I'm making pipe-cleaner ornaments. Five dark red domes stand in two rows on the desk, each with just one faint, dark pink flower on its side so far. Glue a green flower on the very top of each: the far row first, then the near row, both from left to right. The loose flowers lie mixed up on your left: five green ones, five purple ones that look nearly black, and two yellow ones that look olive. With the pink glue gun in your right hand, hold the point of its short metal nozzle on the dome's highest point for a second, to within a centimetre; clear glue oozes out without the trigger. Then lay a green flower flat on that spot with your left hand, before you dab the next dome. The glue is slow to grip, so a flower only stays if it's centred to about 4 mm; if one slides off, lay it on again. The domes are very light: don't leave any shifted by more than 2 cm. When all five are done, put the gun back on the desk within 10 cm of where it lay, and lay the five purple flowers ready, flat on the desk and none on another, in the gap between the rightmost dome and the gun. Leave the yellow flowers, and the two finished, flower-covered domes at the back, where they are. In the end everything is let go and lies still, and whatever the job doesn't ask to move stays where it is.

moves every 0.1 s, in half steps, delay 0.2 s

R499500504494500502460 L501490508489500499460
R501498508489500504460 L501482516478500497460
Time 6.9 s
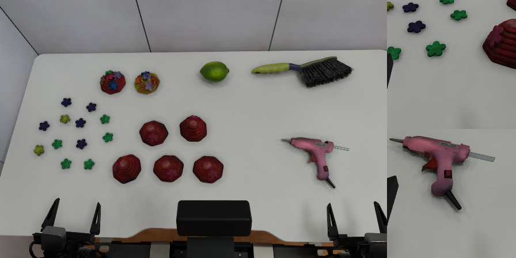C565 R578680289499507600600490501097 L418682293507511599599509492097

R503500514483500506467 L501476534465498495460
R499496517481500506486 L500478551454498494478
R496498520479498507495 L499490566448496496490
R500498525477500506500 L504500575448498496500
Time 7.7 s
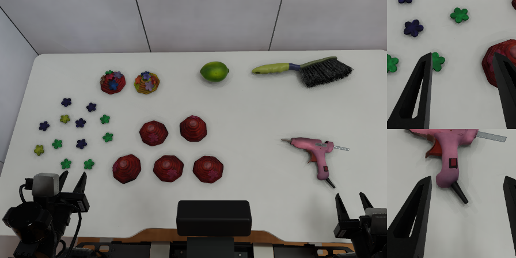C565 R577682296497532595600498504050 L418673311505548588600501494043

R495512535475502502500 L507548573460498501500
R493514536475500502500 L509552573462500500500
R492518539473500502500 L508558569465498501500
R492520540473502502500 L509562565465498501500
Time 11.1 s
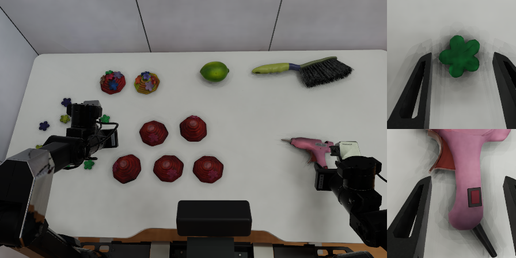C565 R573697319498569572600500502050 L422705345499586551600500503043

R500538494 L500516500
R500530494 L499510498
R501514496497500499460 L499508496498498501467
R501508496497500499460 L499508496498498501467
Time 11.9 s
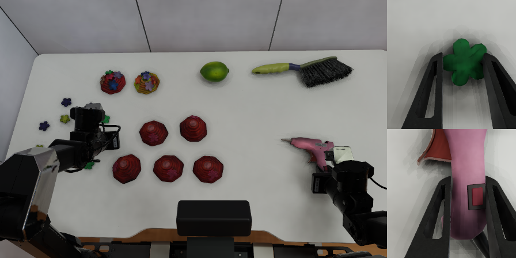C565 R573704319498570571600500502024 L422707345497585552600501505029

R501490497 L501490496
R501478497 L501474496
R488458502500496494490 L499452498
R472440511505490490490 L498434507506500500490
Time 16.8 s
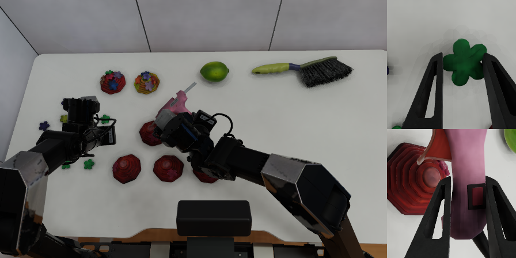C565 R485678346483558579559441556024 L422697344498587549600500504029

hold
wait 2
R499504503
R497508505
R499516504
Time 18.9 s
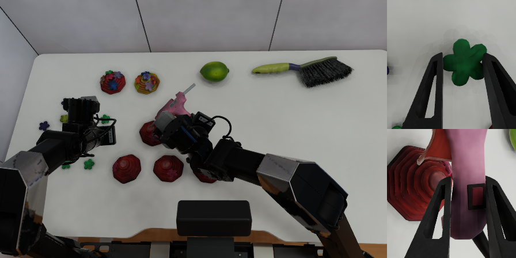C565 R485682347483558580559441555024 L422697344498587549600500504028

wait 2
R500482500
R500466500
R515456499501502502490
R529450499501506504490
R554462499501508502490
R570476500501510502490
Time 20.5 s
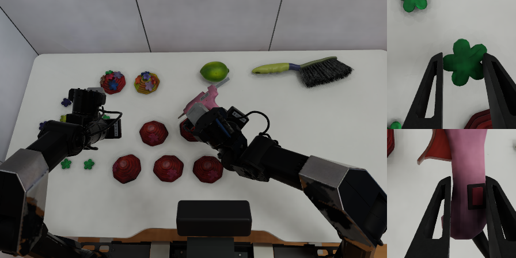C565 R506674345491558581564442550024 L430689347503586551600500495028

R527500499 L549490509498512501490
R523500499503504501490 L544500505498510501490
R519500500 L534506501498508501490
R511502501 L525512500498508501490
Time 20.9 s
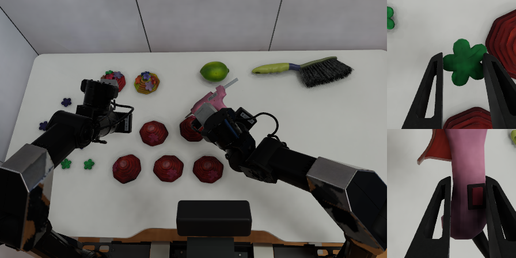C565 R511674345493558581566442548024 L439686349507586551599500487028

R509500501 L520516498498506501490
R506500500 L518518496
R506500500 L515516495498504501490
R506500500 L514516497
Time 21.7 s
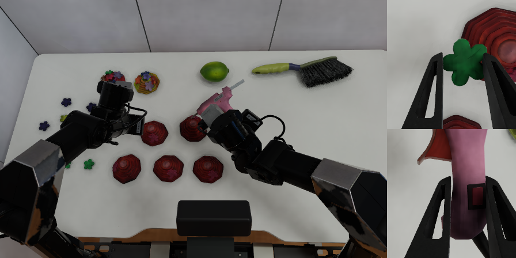C565 R513676345494558581566441547024 L445689349510586550598500482028

L501504497
L501504497
L501504497
L501504497
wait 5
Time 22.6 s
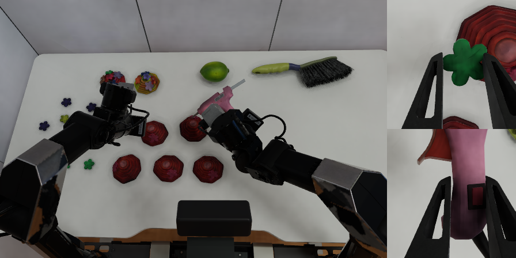C565 R514676345494558581567441546024 L446690349510586549598500481028

L520506498500508500490
L539512496500512500490
L549520494498514501490
L548526492498514501490
L530526496498510501490
L513524496
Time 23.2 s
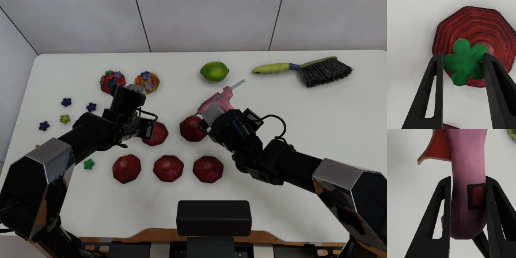C565 R514676345494558581567442546024 L454693348514586549596500474028

L502518499
L500514500
L500506500500500500515
L500502500500500500515
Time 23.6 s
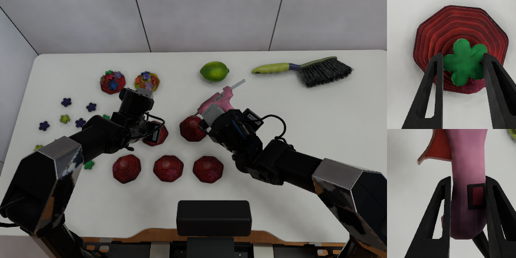C565 R514676345494558581567442546024 L456696348514587548596500472028

L500500500500500500512
hold
hold
hold
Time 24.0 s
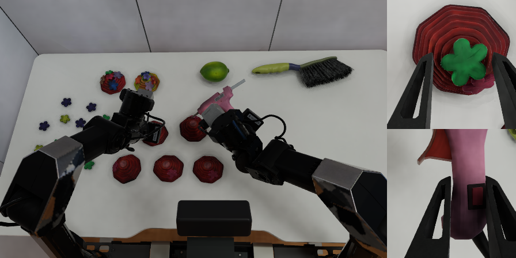C565 R514676345494558581567441546024 L456697348514587548596500472042

hold
L500484500
L500468500
L478462509502498499500
L453464518504496499500
L430482523502490499500
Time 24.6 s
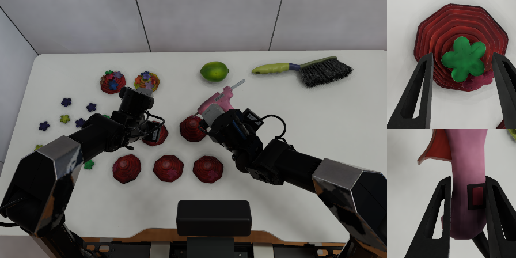C565 R514676345494558581567442546024 L455693348514587547596500471042

L424494525502488499500
L423504523500490500500
L422508524500490500500
L422510524500490500500
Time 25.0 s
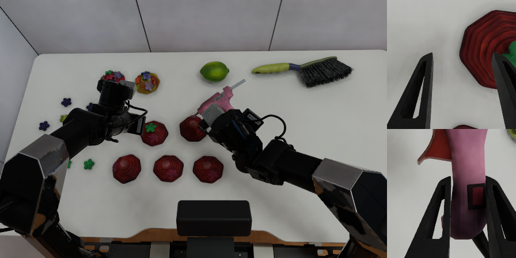C565 R514676345494558581567442546024 L442692352512587548597500476042

L425514523500490500500
L449512513500492500500
L459512509498492501500
L463512510
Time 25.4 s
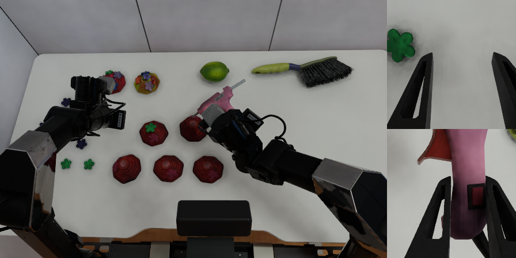C565 R514676345494558581567442546024 L429693356509586550598500482042

L462512513500494500500
L466510511
L479508507
L482510504
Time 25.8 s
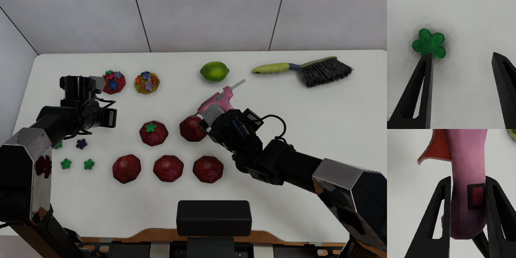C565 R514676345494558581567442546024 L423695358508586550599501484042

L486510503
L484512503498496501500
L486512503
L487512504
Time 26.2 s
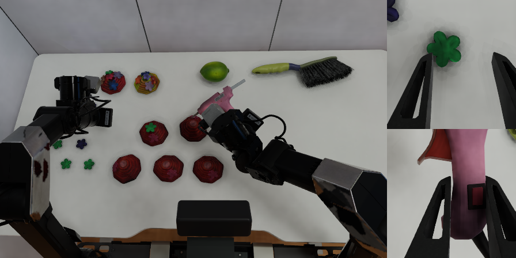C565 R514676345494558581567442546024 L421697359507586550599501484042

L484512503
L488508502
L496506499
hold
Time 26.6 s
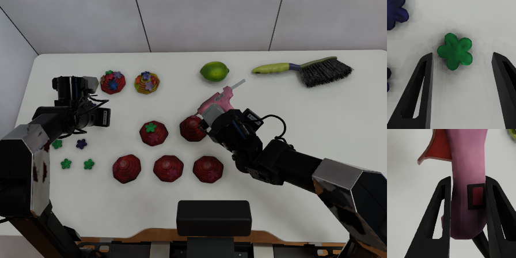C565 R514676345494558581567442546024 L418698360507587550599501486042

hold
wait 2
R499514498 L498518501500496500500
R499526498 L497536503500494500500
R499530498 L497546499
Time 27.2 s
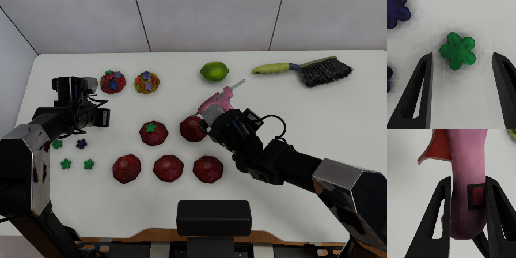C565 R514676345494558582567442546024 L418699360506586550599501486042

R499528498 L499544496497498499500
R497522499 L499534498
R498516501 L499526498
R496510501 L499516498498498501467
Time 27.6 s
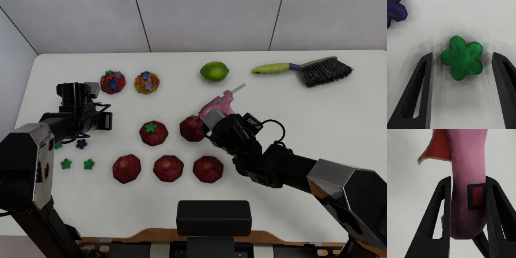C565 R514681345494558581566441546024 L418706360506586550599500488042

R496504501 L499508498498498501467
R496502501 L499506496498500501479
R496502501 L499506496498500501482
R498504501 L501506496497500499482
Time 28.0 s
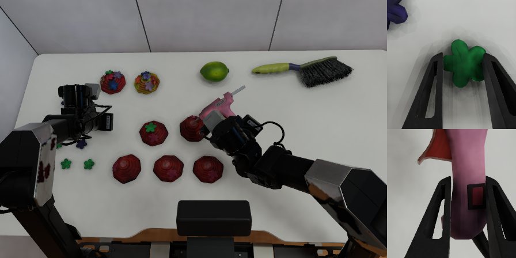C565 R514682345494558581566441547024 L418707361505586551599501489028

R498502501 L501506496497500499482
L501490496
L501474496
L500476500
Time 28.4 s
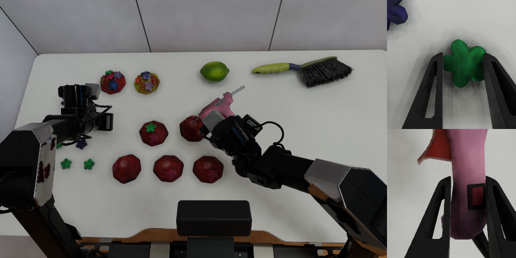C565 R514682345494558581566441546024 L418707360505586551599500489028

L500480506
L500486506
L499488504
L499488504
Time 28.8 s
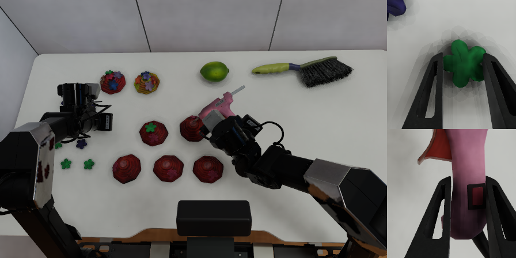C565 R514682345494558581566441546024 L418706359505587549599500489028

L499488504
L509476503503502501490
L520464502503504501490
L534460501502508499490
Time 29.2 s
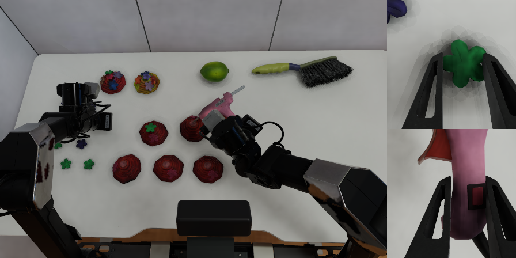C565 R514682345494558581566441546024 L418704359506587549599500489028

L540464501502508499490
R500484500 L546472499502508499490
R500468500 L548476499503508501490
R496456487501496502490 L550478498503508501490
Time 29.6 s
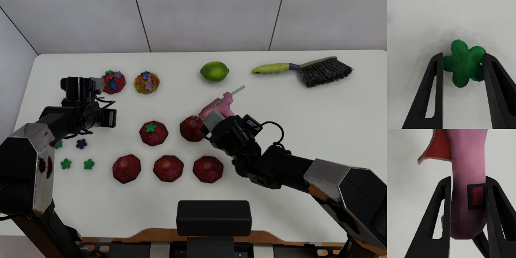C565 R514682345494558581566441547024 L425698359508587549599500484028

R493450473503490503490 L552478498502508499490
R490458451503484501490 L552482498502508499490
R487468437501482502490 L552482498500508500490
R486482427500482500490 L552484498500508500490
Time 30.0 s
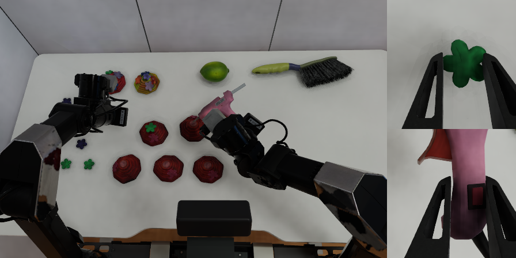C565 R513674341490557581565441549024 L434695359511586549598500479028

R487488424500482500490 L552484499500508500490
R487492424500480500490 L552488498501508502490
R491492427501482502490 L552490498501508502490
R493492439501486502490 L552490498500508500490
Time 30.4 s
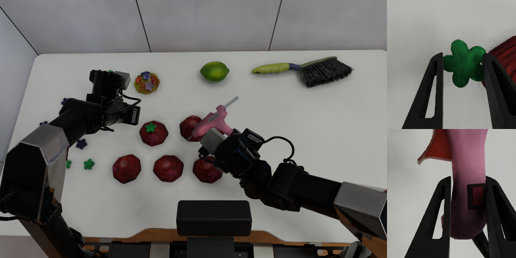C565 R510673327480558579557442558024 L444691358513586549597500475028

R492492452500488500490 L552488498500506500490
R496496463500490500490 L552490498500506500490
R497496472502492499490 L554490497498508501490
R498496473 L552492498498508501490
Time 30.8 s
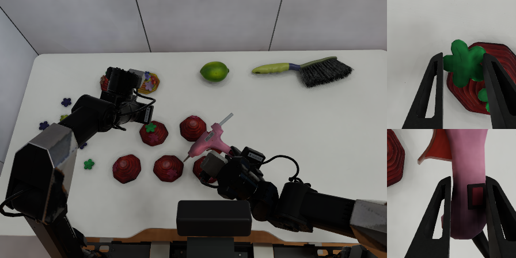C565 R509672318473559576552442563024 L453688358515586549596500471028

R496496474501494502490 L552494499500508500490
R498498473500494500490 L552496498500508500490
R498496475501494502490 L553498495499508503490
R498498475500494500490 L551502494499508503490
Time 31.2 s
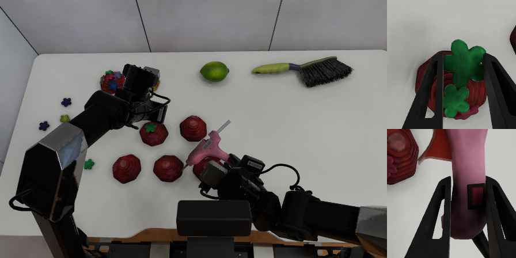C565 R508672313470558576550442564024 L463686357518586548594499466028

R499498477500494500490 L546508493498506501490
R501498483 L532512494498504501490
R500500487 L522516497499504503490
R501500491503498501490 L518516496501504502490
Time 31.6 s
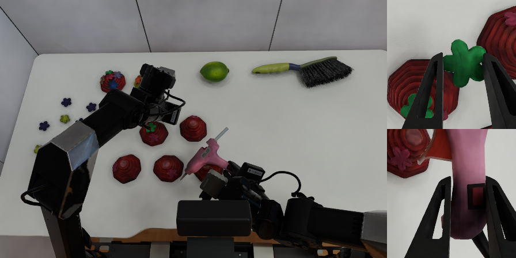C565 R507672309467559574547442567024 L471686356520586547593500462028

R501502491 L516516497
R502500493 L513516496500504500490
R500498494 L511516496
R501496496500498500490 L511516496498504501490
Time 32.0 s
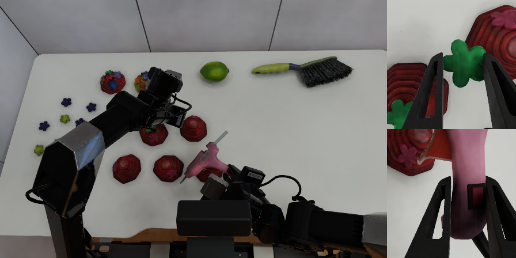C565 R507674308467558574547442567024 L474688355520586547592500460028

R500496494 L513514496
R501498496 L509510497
R499496496 L506508498
R499496498 L502506499
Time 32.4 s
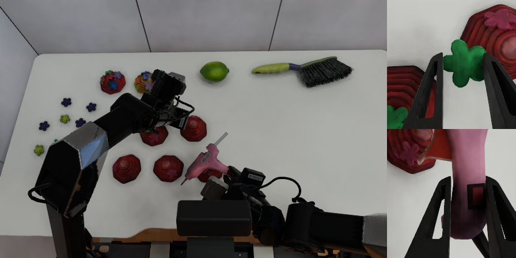C565 R507674307467559574546442567024 L476690354521586546591500459028

L502504499
hold
hold
hold
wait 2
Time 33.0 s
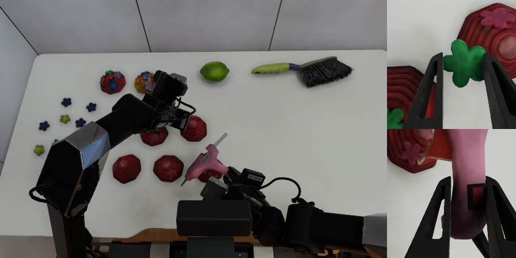C565 R507674307466559574546442567024 L476690354521587546591500458028

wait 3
L520506496500506500490
L539512489500510500490
L550522486500512500490
L552526485500512500490
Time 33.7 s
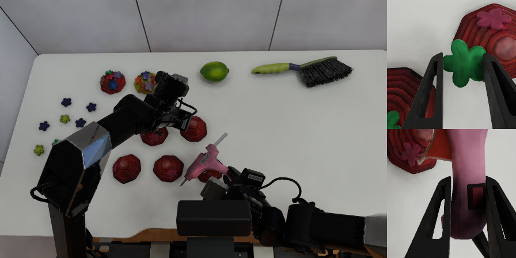C565 R507673307466558574546442567024 L479691353522587545590500456028

L532526489501508502490
L513524496
L499518498
L498512501
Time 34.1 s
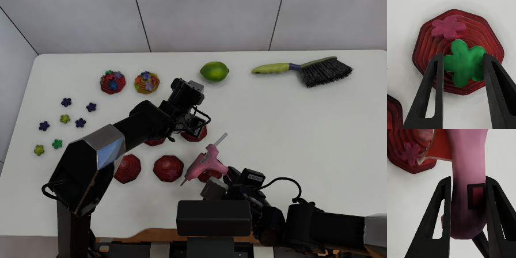C565 R507673307466558574546442567024 L486695351525586544587500451028

L498508501498500501515
L499504503500500500515
L499500503500500500512
hold
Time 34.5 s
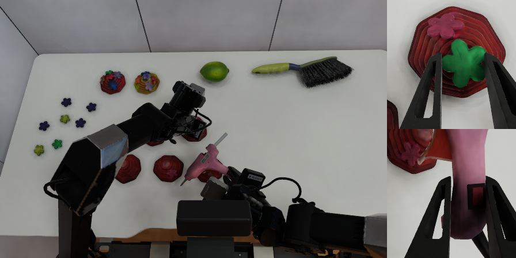C565 R507673307466558574546442567024 L486697351525586544587500451040

hold
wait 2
L498484501
L498468501
L481460494500494500500
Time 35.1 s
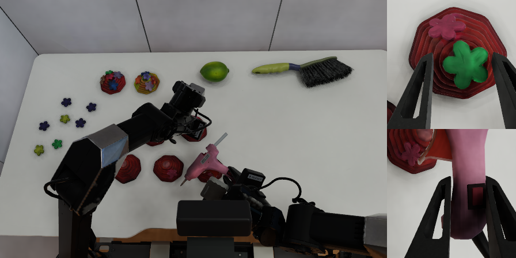C565 R507673307466558574546442567024 L486696351524587544587500451041

L460458488502488499500
L441466480502484499500
L430474475502482499500
R491498505 L425482472503482497500
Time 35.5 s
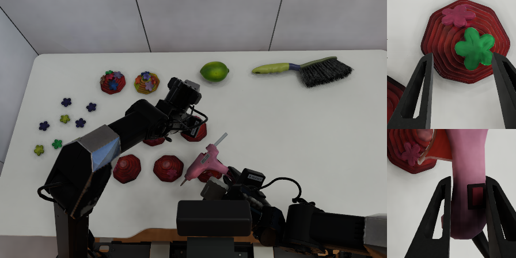C565 R507673307466558574546442567024 L480691349521587544590500456041

R480496509 L428482473503482497500
R468498517 L425484472504482499500
R460504520 L428484473504482499500
R455508523 L425486472504482499500
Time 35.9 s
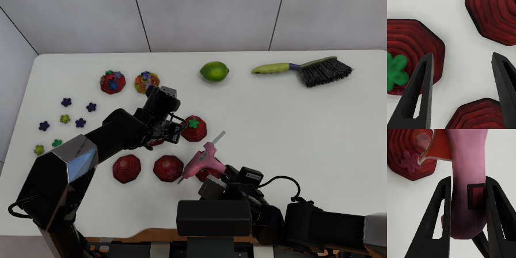C565 R504671308465557574547442567024 L467691344515587546595500467041

R452506526 L426486474504482499500
R452506526 L425486472504482499500
R454508528 L428488473504482499500
R454508526 L428490473503482497500
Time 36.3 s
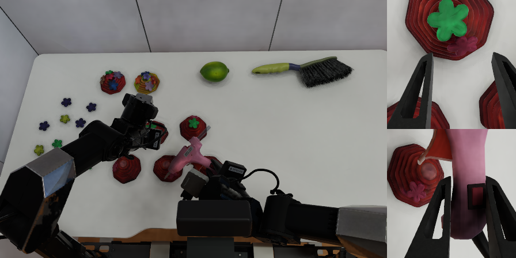C565 R495672312466558574547442567024 L453691339510588547598501479041

R454508528 L426492474503482497500
R452506526 L425494472504482499500
R453508528 L427496471504482499500
R452508526 L430500473504482499500
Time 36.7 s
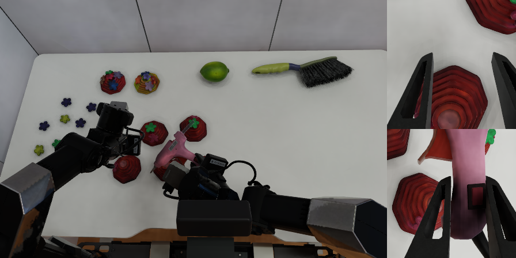C565 R486673316466558574547442567024 L439691334504587548600501491041

R454508526 L428504473504482499500
R454508526 L430508473502482499500
R456508527 L432508474502482499500
R471508520 L456504483503488501500
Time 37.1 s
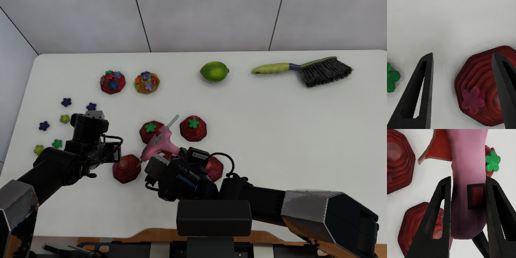C565 R477673320466558574547442567024 L426693329499587549600500502041

R478510516 L463504485504490501500
R480508515 L467508488502490499500
R480508515 L463510485500490500500
R484508514 L471508489502492499500
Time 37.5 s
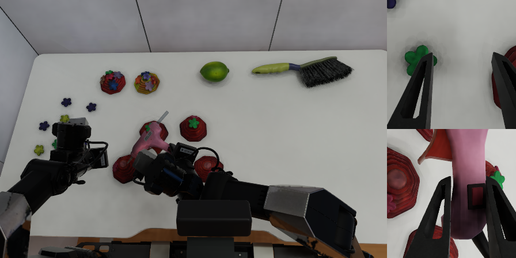C565 R471674323466558574547442567024 L418694326495587549599500510041

R490506509 L482504491
R492506509 L487504494500496500500
R494508508 L490506495
R495510510 L488510496500496500500
